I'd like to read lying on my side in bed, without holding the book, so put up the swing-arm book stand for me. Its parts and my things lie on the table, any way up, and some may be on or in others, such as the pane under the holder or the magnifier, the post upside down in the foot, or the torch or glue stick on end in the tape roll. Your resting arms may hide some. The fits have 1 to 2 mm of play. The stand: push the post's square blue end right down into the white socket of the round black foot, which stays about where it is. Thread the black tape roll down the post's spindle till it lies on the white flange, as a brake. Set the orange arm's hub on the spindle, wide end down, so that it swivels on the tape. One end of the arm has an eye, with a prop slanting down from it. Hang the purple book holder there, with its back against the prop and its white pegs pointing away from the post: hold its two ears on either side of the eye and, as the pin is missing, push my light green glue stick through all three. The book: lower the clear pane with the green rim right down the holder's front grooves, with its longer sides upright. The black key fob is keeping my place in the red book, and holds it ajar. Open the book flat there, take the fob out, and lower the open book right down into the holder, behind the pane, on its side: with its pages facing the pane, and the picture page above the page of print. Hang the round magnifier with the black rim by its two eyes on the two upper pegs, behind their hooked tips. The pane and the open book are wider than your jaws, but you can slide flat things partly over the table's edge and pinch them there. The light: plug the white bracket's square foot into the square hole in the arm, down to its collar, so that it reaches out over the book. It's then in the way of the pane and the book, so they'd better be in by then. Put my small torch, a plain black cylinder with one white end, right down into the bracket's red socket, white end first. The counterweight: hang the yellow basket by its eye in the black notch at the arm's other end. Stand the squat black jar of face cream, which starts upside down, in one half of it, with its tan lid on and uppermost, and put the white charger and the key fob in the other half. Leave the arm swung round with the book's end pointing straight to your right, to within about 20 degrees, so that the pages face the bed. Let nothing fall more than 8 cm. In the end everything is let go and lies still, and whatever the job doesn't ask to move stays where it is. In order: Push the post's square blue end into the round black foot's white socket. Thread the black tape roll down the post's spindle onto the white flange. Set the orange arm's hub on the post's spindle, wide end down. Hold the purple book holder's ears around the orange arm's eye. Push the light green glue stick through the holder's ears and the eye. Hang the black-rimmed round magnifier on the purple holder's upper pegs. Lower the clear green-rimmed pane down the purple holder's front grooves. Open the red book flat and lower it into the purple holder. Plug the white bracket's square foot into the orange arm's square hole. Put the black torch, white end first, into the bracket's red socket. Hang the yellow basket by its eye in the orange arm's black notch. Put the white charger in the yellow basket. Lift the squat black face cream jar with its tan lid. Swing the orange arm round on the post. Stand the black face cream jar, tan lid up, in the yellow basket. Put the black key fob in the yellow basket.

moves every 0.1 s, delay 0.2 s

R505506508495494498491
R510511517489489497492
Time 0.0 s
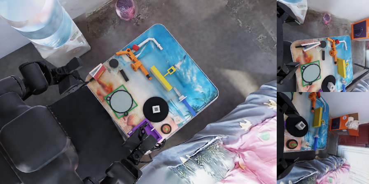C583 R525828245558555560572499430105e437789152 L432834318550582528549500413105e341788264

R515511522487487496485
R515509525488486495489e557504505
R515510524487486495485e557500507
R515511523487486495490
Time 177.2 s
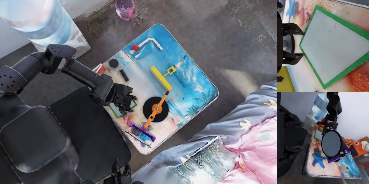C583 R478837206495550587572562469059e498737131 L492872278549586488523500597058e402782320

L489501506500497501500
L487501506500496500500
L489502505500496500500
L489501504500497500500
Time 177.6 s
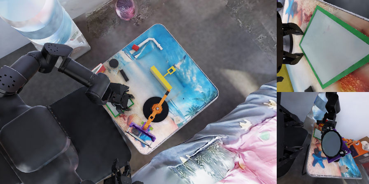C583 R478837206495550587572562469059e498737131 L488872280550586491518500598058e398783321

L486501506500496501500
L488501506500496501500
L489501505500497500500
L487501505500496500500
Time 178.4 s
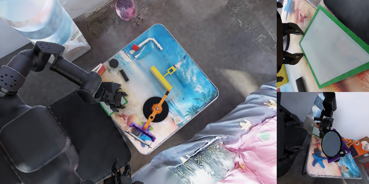C583 R478837206495550587572562469059e498737131 L480872283550586496509500600058e389783323

L489502503
L490501504500498500500
L489501504500497500500
L492501503
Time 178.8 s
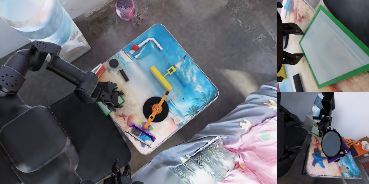C583 R478837206495550587572562469059e498737131 L476873285550586497505500600058e386783324

L496498502
L499495502500498500500
L500490501
L500487500
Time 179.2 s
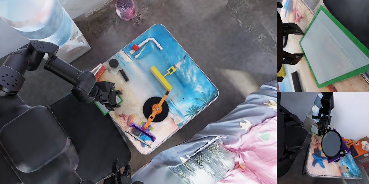C583 R478837206495550587572562469059e498737131 L474872285550586499502500600058e383783324

L501485501
L502484502
L503489503
L503496503
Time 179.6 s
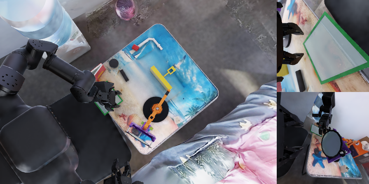C583 R478837206495550587572562469059e498737131 L474866284550587499502501600058e382782325

L501499503
L501499503
L501499503
L501499503
L501499503
L501499502
hold
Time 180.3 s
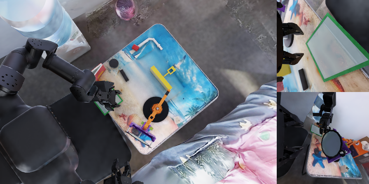C583 R478837206495550587572562469059e498737131 L474865285550586499502500600058e382781326

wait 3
L496497500498500499495
L491493501496499498495
L488491500495498498500
L488491497495499498500
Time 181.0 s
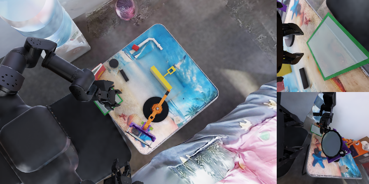C583 R478837206495550587572562469059e498737131 L473864286552586498501502600055e380780327

L489491497495499497500
L488491498495499497500
L487491497495499498500
L488492498495498498493
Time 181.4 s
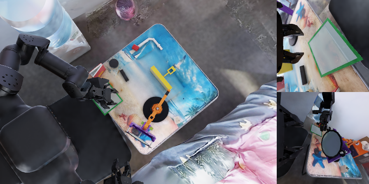C583 R478837206495550587572562469059e498737131 L468860286555583493499509600054e373777330

L487493498494498497493
L485494499494498497495
L485494499494498497500
L487494499494498497500
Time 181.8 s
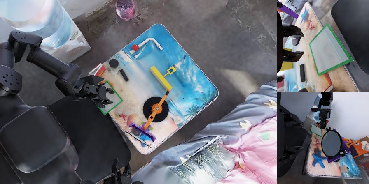C583 R478837206495550587572562469059e498737131 L462856287559580488496518598048e364773332

L486495499494498498500
L486496500494498497494
L485496500493497497494
L484498500493497497495
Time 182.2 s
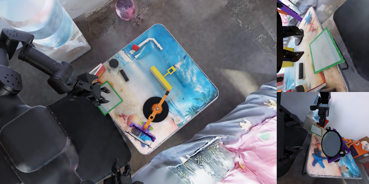C583 R478837206495550587572562469059e498737131 L458854287563576484495525597046e358770333

L484498500493497497500
L484498500494497498500
L484499500493497497495
L485500500492496497495
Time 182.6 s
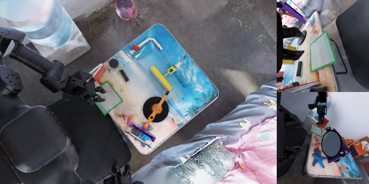C583 R478837206495550587572562469059e498737131 L452852288567572480491534594041e351766333

L483504502493496497500
L483503501492496497500
L486504500495498499500
L487505500495497499495
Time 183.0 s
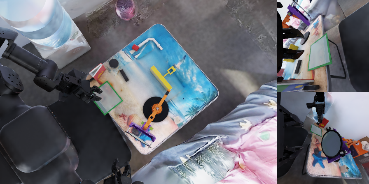C583 R478837206495550587572562469059e498737131 L448851289572565476489545589037e346762333

L486504500492496497495
L481507501491495497500
L485507501493496498500
L485508500492496498500
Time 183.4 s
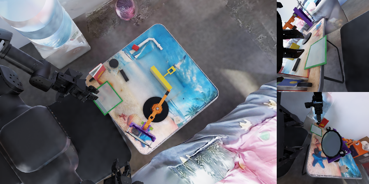C583 R478837206495550587572562469059e498737131 L443852290577559474486555582032e343761331

L485507501491494496500
L482510501490494496500
L488508498494497498500
L489508500494496498494
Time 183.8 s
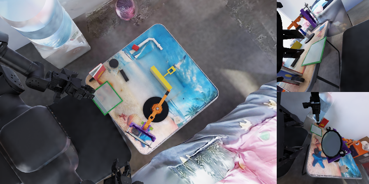C583 R478837206495550587572562469059e498737131 L438854290582551472485565574032e341762330

L489507500490494496494
L486511500490494497500
L486511500490494496500
L487511500489493495500
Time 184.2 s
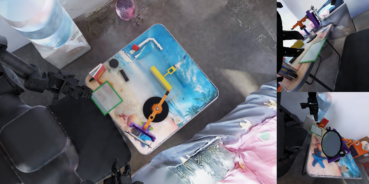C583 R478837206495550587572562469059e498737131 L435856291586543473483574565027e340764327

L488512500491494496500
L489512500490493496500
L489512501488492495500
L490510499491494496500
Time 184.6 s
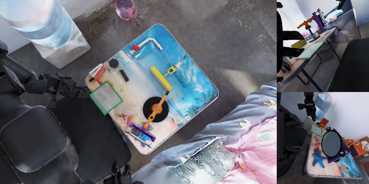C583 R478837206495550587572562469059e498737131 L431859292592532476484584551027e339769322

L492510500493495497500
L493510501491494496500
L492511500491494496500
L492511499492494496500
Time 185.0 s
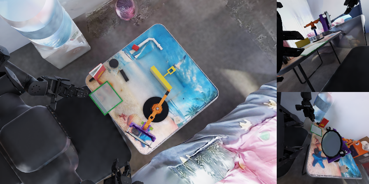C583 R478837206495550587572562469059e498737131 L429862292595523480486592537027e340774317

L493510499492494496500
L494509499492495497500
L494508500493496497500
L495507500494496497500
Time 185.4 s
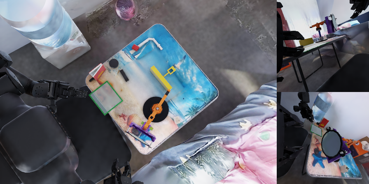C583 R478837206495550587572562469059e498737131 L427866292598515486489596525027e341779312

L495508499495496498500
L496507499495497498500
L496506499495497498500
L497505499496497498500
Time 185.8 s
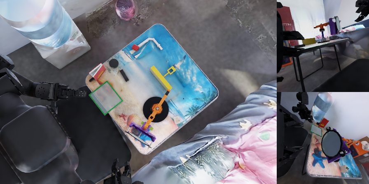C583 R478837206495550587572562469059e498737131 L425868292599509491493599516027e343782308

L497505499496497498500
L497504498497498499500
L497504499497498499500
L497505499496497498500
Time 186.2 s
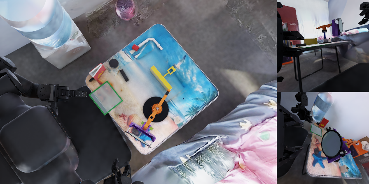C583 R478837206495550587572562469059e498737131 L425869292600506494495599511027e344784306

L496506498496497498500
L496506498496497498500
L496506499496497498500
L497505499495497498500
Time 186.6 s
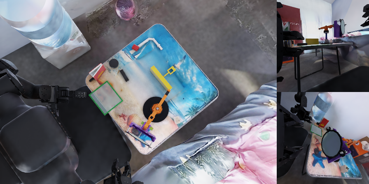C583 R478837206495550587572562469059e498737131 L424871292600502498498600505027e346787303

L498504500497498498500
L499502500
hold
hold
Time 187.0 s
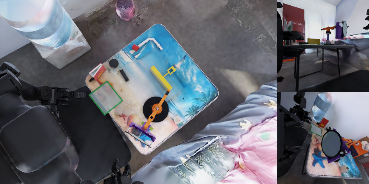C583 R478837206495550587572562469059e498737131 L423872292600500500500600501027e347789300

hold
L506501500
L512501500
L515501501
L514500501
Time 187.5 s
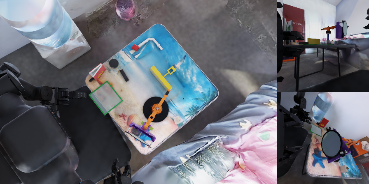C583 R478837206495550587572562469059e498737131 L426873292600500501500600501027e349789300

L514500500
L509500499
L509499499
L510500499
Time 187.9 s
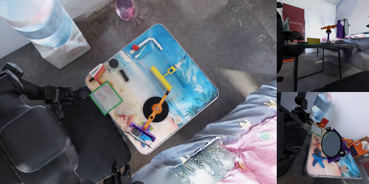C583 R478837206495550587572562469059e498737131 L430873293600500501500600501027e351790300

L508499499
L503499499
L500500499499500500474
L500500499499500500474
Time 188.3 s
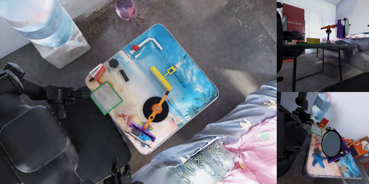C583 R478837206495550587572562469059e498737131 L433873293600500501500600500021e352791300

L500500499500500500485
hold
hold
hold
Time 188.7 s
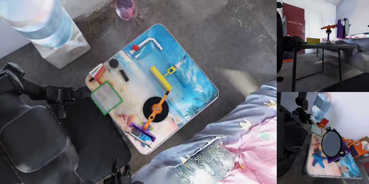C583 R478837206495550587572562469059e498737131 L433873293600500501500600500003e351790301

L500494499
L500488499
L499487499
L500486498
L500485499
L500484499
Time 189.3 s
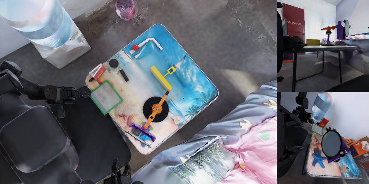C583 R478837206495550587572562469059e498737131 L433868293600500501500600500003e348788303

L500484499
L499488498
L499495499
hold
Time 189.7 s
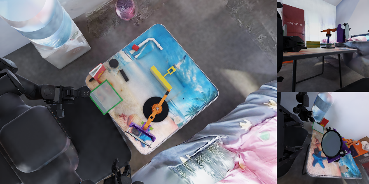C583 R478837206495550587572562469059e498737131 L433862293600500501500600500003e344785305

hold
hold
L503495499503503501498
L507491499506506502498
L509487500508507502498
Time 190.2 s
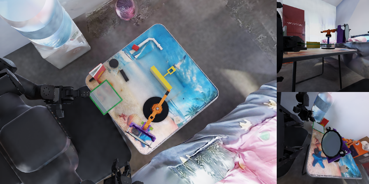C583 R478837206495550587572562469059e498737131 L433862292600501499499600502003e343783307

L510488500507506501498
L509487500505505501498
L508487499505505501498
L508486499505505500498
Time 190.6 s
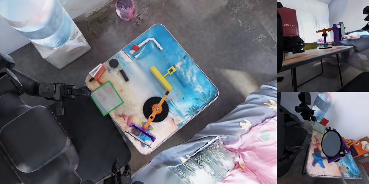C583 R478837206495550587572562469059e498737131 L436858293599504491497599512003e342780312

L509486499505505500498
L509486500505505500498
L507489500504503500498
L506489499503503500498
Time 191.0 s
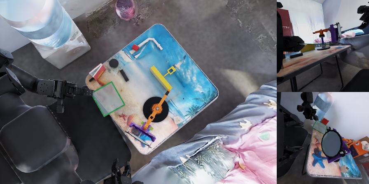C583 R478837206495550587572562469059e498737131 L439853293598506484497598520003e341777316

L506488498503504500498
L508486500504504500498
L508485499505504500498
L508485498504504500498
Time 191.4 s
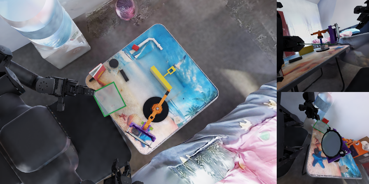C583 R478837206495550587572562469059e498737131 L442849293598508480497597525003e341774319

L508485499504504500498
L507487499504503500498
L507487499503503500498
L507486498503503500498
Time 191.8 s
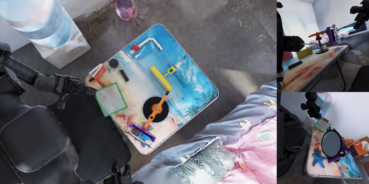C583 R478837206495550587572562469059e498737131 L445844292596510475498595532003e341770322

L508485499504503500498
L508485498504504499498
L508484499504504499498
L508485500504503500498
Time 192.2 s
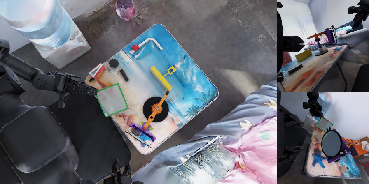C583 R478837206495550587572562469059e498737131 L447839291595512471499593536003e340767325

L508484499504503500498
L508486499503503499498
L508486499503503499498
L508486499504503500498
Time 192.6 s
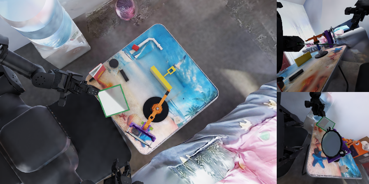C583 R478837206495550587572562469059e498737131 L450834291594514468500591541003e341764328

L508485498504503499498
L508484498504503499498
L508485498504503499498
L508484499504503499498
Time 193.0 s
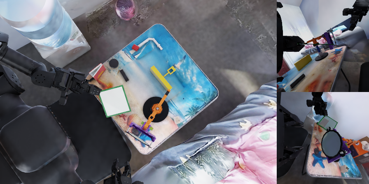C583 R478837206495550587572562469059e498737131 L452829290592516465502589546003e341761330

L508485499504503499498
L508485499504503499498
L508485498504502499498
L508485497504503499498
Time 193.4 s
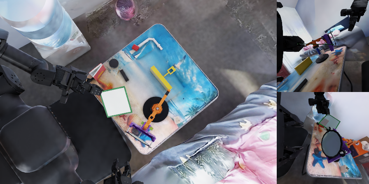C583 R478837206495550587572562469059e498737131 L455823289591518462505585552003e341759332

L508485496504503499498
L508485498504503499498
L508485497504503499498
L508485497505503500498
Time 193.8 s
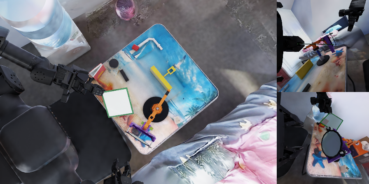C583 R478837206495550587572562469059e498737131 L458818288589520459507582556003e342756334

L508484497504503499498
L507486498503502499498
L507487497504502499498
L508486495505503499498
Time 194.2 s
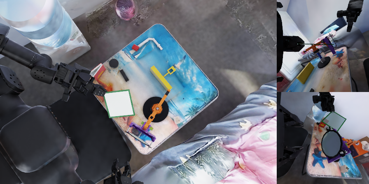C583 R478837206495550587572562469059e498737131 L461814287588522458509579560003e343755335

L509485495505503499498
L508485496505503499498
L508486496505503499498
L508486496505503499498
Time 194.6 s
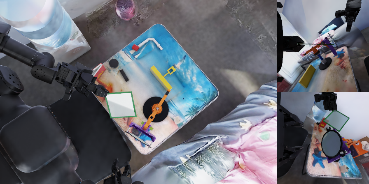C583 R478837206495550587572562469059e498737131 L463809285586525456512575565003e344754336

L508485495505503498498
L509485494505504498498
L509486494505504499498
L509486494505503499498
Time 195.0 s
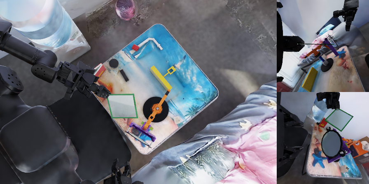C583 R478837206495550587572562469059e498737131 L466805283584528454515570570003e345753337

L509485493505503498498
L509486492505503498498
L509486493505503499498
L506489495504502499498
